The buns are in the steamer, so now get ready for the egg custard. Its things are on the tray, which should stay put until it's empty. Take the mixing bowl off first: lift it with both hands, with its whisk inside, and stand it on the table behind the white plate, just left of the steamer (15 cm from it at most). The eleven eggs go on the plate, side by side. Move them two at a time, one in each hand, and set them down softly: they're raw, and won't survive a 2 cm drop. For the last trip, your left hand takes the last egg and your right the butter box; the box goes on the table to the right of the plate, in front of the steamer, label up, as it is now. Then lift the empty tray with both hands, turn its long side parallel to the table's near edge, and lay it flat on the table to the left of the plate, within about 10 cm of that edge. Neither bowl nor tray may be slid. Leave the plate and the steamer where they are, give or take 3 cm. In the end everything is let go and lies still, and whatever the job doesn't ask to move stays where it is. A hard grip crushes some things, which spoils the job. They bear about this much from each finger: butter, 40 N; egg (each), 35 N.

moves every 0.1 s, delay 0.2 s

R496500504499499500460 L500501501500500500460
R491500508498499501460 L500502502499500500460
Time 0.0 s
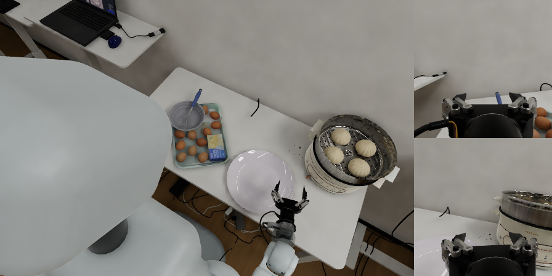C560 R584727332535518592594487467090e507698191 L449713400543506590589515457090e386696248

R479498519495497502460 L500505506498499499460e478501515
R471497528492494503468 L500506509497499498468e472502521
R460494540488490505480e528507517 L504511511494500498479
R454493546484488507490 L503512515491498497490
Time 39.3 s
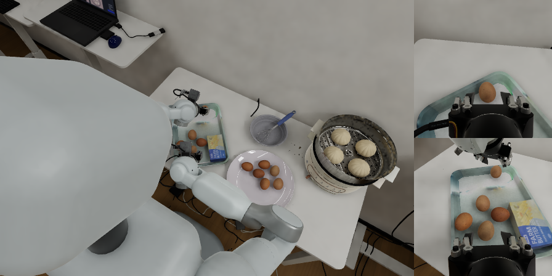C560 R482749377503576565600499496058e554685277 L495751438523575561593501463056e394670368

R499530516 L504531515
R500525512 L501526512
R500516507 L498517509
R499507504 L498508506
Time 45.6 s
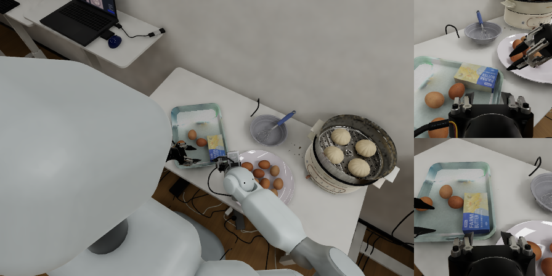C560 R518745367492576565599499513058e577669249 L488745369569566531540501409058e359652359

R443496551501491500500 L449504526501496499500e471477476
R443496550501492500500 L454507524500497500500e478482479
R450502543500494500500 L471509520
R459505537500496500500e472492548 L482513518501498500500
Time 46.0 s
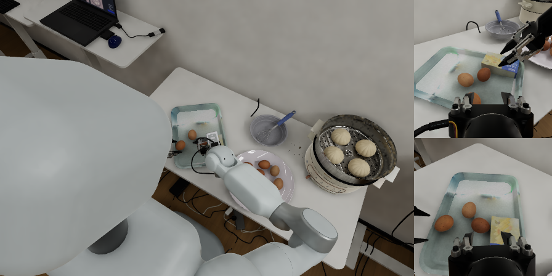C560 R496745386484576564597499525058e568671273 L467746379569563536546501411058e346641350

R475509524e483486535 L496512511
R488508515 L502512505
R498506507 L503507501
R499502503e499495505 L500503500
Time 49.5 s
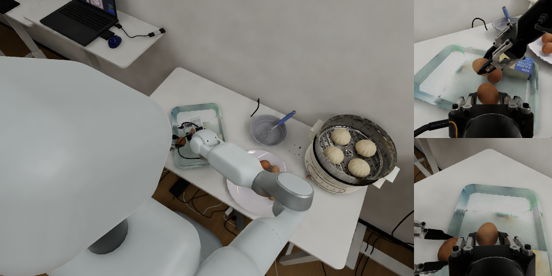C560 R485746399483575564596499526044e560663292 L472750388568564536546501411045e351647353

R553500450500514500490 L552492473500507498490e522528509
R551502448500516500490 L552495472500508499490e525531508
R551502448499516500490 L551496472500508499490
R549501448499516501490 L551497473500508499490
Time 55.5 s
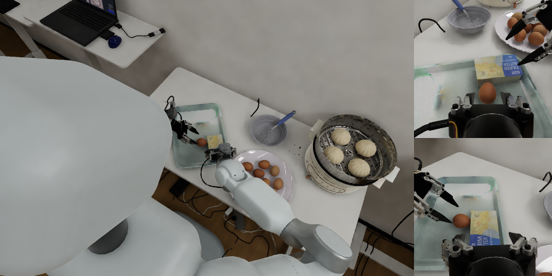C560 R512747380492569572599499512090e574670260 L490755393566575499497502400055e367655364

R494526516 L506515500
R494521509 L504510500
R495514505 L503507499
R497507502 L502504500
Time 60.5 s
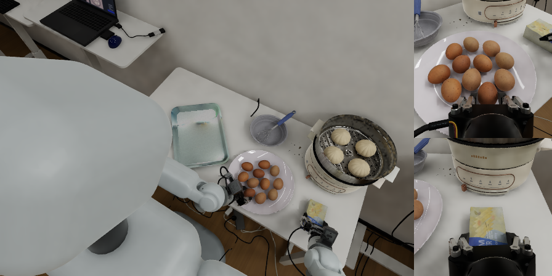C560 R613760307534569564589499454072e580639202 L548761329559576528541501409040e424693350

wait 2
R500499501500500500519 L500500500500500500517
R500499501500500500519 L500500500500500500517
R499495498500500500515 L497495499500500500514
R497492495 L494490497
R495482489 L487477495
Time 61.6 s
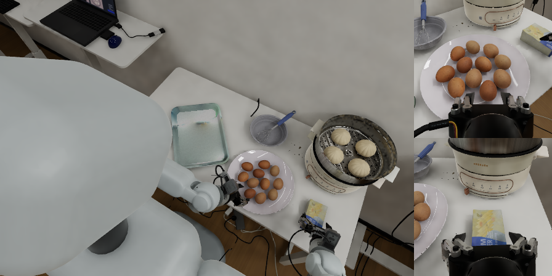C560 R610752303533569564589500454090e579631198 L542752327559576528541502409056e419691352

R480473493500504503500 L467482542
R468481508500505505500 L463492553500502501500
R461486518500507506500 L465495556500503500500
R451492531500508509500 L464497562500503500500
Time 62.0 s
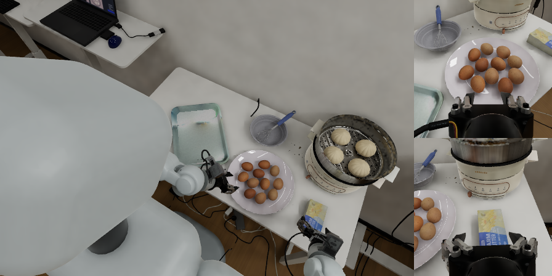C560 R603741298534571561586504448090e577620193 L529744339560576525538500408056e404681362

R446497538501509511500 L463498562500503501500e452455513
R444497543502510512500 L464497564501503501500e458456508
R442498542502511513500 L463498564501504501500
R442497544502511513500 L462500563500504501500
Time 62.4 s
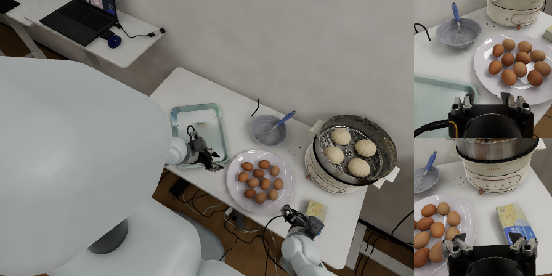C560 R586739307534576555576512436090e579627197 L515743361561577519532498405056e384665367

R441498544502511514500 L461500564500503501500
R441497544502512514500e498563537 L461500565500503502500
R441497543501512514500e492566540 L461500565500503502500
R437500542502512516500 L461500566500502501500
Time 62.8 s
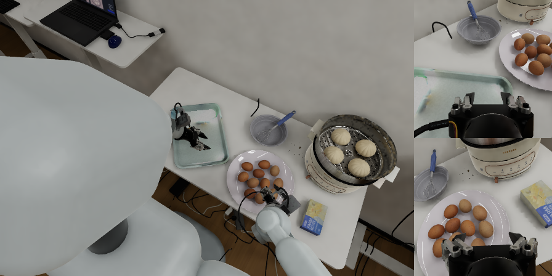C560 R567739322531582549559524423090e581646209 L501743384562577513525497403056e371652367

R439501541501512515500 L461500566500502501500
R441499541501511513500 L460500566501502501500
R441497543502510513500 L460499566501502501500
R441498542501509512500 L459500566500501501500
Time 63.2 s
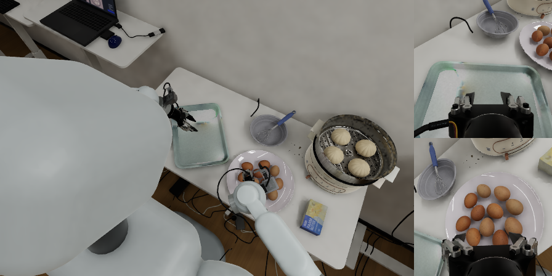C560 R546739336524587543537533413090e577669226 L486743408562578508518496402056e366645367

R442497541501508510500 L461500567500501501500
R444498540501506508500 L463503563e517509508
R447500536501505507500 L466504559501500501500e522513508
R458503529501503505500 L477511544
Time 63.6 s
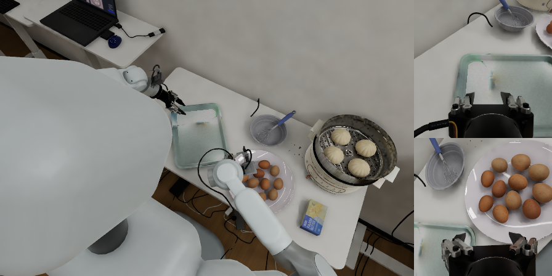C560 R526739351518589541518538409090e567683247 L471743431562578504513495401056e370644369

R467506522500501504500 L486516534
R481508513 L495518516
R491508508 L499516507
R497506503 L500509502
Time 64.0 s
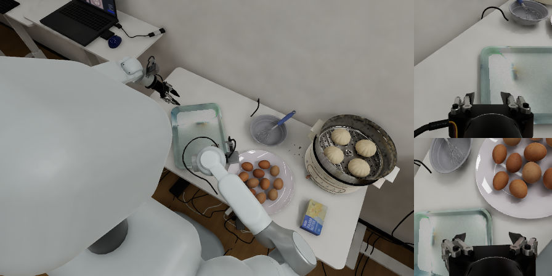C560 R512741362514590541511539409090e558689260 L464748447562578505512496401056e379649372

R498503500 L500503501
R498501499e502497502
R498501499
hold
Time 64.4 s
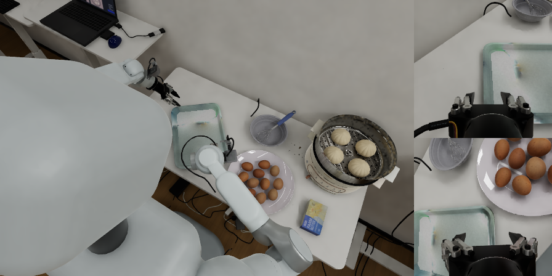C560 R511742363514590541511539409090e557690261 L464751447562579505513496401056e381651373

hold
hold
R500504500500500500460 L500502501500500500466
R500508501500500500460 L501504501500500500466
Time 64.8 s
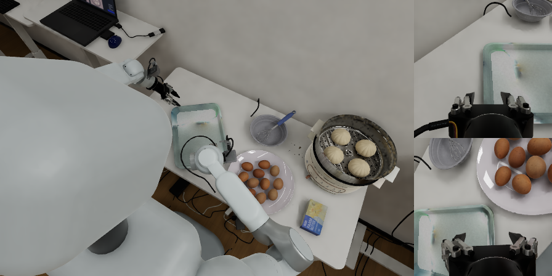C560 R511742363514590541511539409090e557689262 L464751447562579505513496401056e382651373

R501511501500500500460 L502507500499500500476
R500513500499500500463 L503508500499500500493
R499515499499500500475 L503512501
R498515500499499500487 L504514501
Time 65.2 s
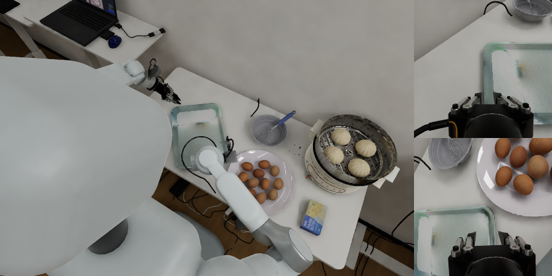C560 R512745364514590541511540409042e557690261 L465753448562578505513496401023e383652373

R498522501 L505519501
R500529504 L507522501
R499533503 L505519500
R499532503 L503515501
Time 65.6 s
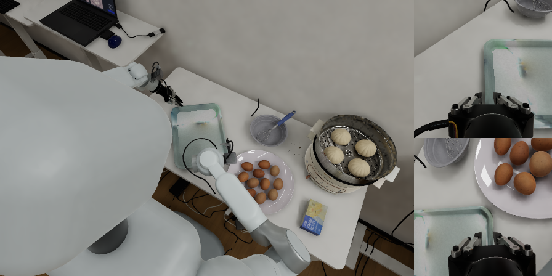C560 R512752365514590541512540409024e555691260 L468759449562578505513496401023e389656373

R498523502 L501510502
R498515500 L501507500
R497507500e494505497 L500503500
R496503499e495505497
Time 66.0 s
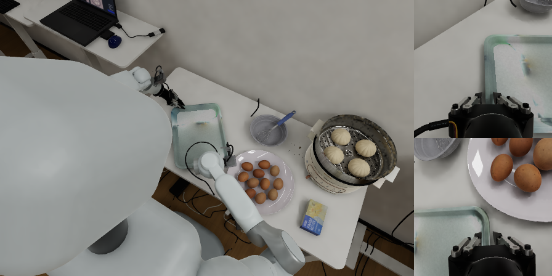C560 R513762367515590541512539409024e552694260 L469764449562579505513496401023e394659373

R497501499
R498500500
hold
hold
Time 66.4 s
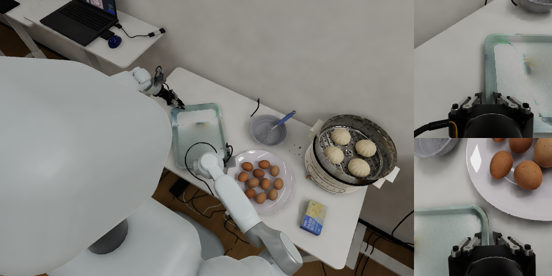C560 R512763367514590540512539409024e551695259 L469765449562579505513496401023e394660373

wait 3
R500501501500500500477 L500500498500500500477
R499500503500500500477 L500500496500500500477
R499500503501500500486 L500500497500500501487
R499499502501500500491 L501500498500500500491
R500494502501500500491 L502495498500501500491
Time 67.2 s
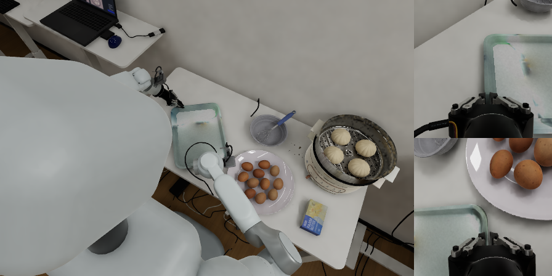C560 R512763367514591540512538408010e551695259 L469765448562579505514496401009e393659373

R500490502501500500491 L502491498500501500491
R503480505501498500491 L499481496500498500491
R508471508501495500491 L495473495500495499491
R513472513502489500491 L485473487501489498491
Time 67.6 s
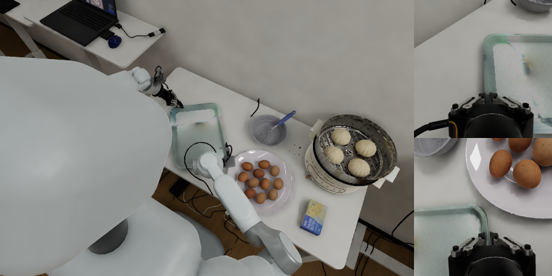C560 R512762366514591539512538408010e552694259 L468763448560579505514495401009e389658372

R517478515502484500491 L476478480501485499491
R518486514501483500491 L472487469499484499491
R519490516501483499491 L473491468500484499491
R517494517501483499491 L474494466500484499491
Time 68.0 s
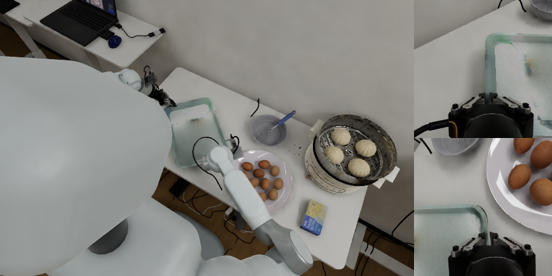C560 R515754370505591542529539413010e557689260 L458755443558579517533496406009e370650367

R515495519501484499491 L475496465500484499491e461490470
R512496520501484500491 L477498463499484499491e467490471
R509497521501483500491 L477499462499484499491
R507499523501483500491 L479500461500484500491
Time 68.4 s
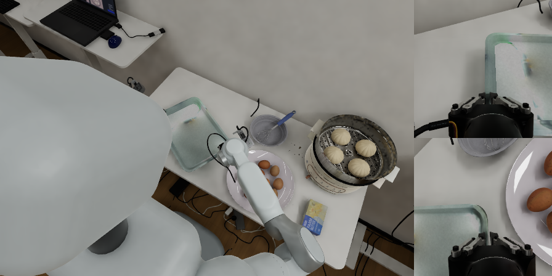C560 R519753376494591542551539423010e563684263 L445754432552579532557496418009e352645355

R505501524501483499491 L480502461500483500491
R503506525501483499491 L483508460500483499491
R501511526500483500491 L485514461499484499491
R501517520500489500491 L493520471499490500491
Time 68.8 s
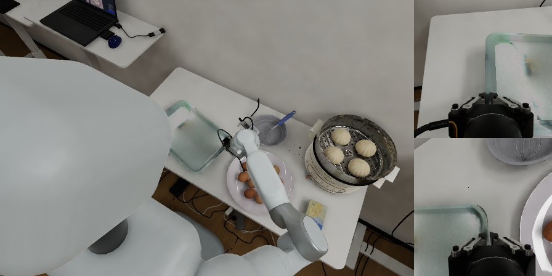C560 R521754384483590539570539440010e564679270 L435755419542579546577496436009e344640348

R501520516501494500491e497488521 L499523483499495500491
R499517508e502487515 L501519493
R499510504 L503513497
R498502503 L503504501
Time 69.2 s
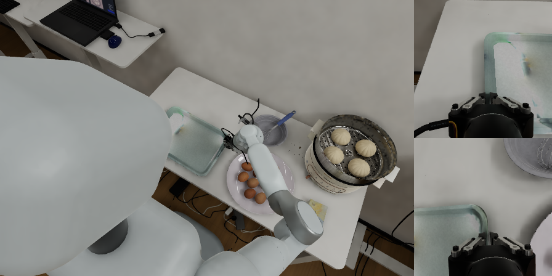C560 R522762390478590536578539451010e562676278 L431763409535579550585496447009e343641347

R496501501 L502502499
R496501500 L502502497
R496501500 L502502497
R496501500 L502502497
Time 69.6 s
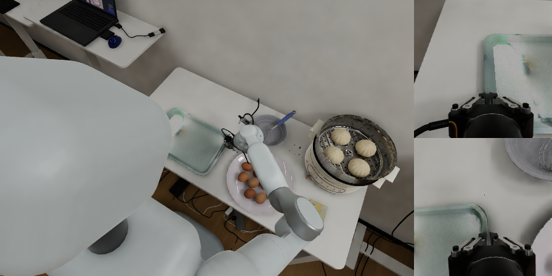C560 R523763391478590537578539451010e563674279 L432764410535579551585496448009e344643347

R496501500 L502502497
R496501500 L502502497
R496501500 L502502497
R497501499500500500514 L500502498500500500514
R499501498500500500514 L499502499500500500514
R499496496500500500512 L498497497500500500512
R502490497e512483502 L496491498
R506477495e519476499 L494478494
R512465494 L493467491
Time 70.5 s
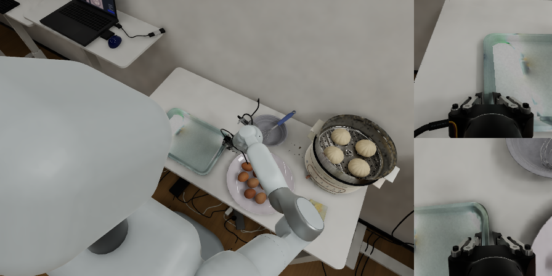C560 R521763390477590537578540451022e563673279 L431764409535579551585496448021e343642347

R513456495 L494458489
R512454494 L495456488
R510464497e517476494 L497467491
R508476498e513478498 L499478495
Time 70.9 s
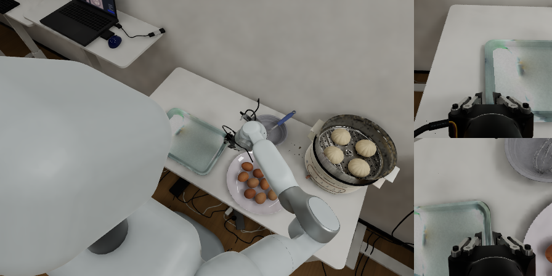C560 R523750387477591536578539451022e570666277 L427752405535579551585496448022e339632342

R507489498 L500490498
R505495500 L501495501
R503499500 L501498501
R503499500 L501498501
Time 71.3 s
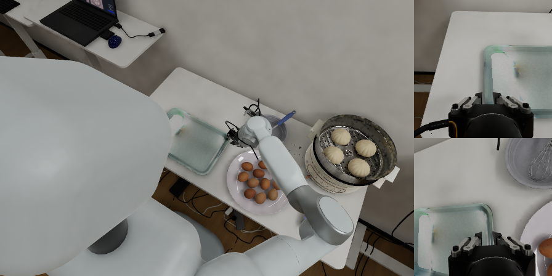C560 R525742386477590537578540451022e574659276 L426745403535579551585496448022e336626339

R502499500 L501498501
hold
hold
hold
